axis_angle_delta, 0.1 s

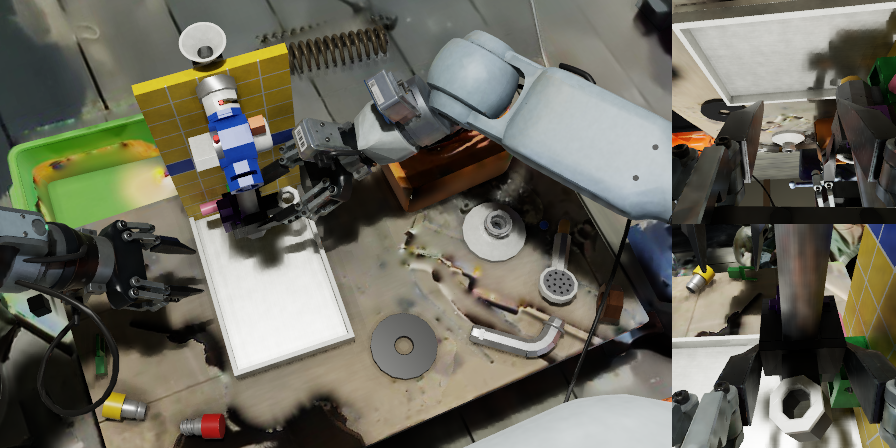R 489 -34 114, 6 86 -50, 100 -7 -1, 50. L 437 69 123, -6 -63 -78, 99 -14 3, 48. Camera 100 30 984, 35 -15 -92, -39 -92 0

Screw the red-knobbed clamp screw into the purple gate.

right position: 0.0 0.0 0.0; rotation: -0.62 0.54 -0.57 0.1; gripper: 0.8
left position: -3.5 0.2 -1.1; rotation: 0.94 -0.17 -0.31 9.6; gripper: 4.8
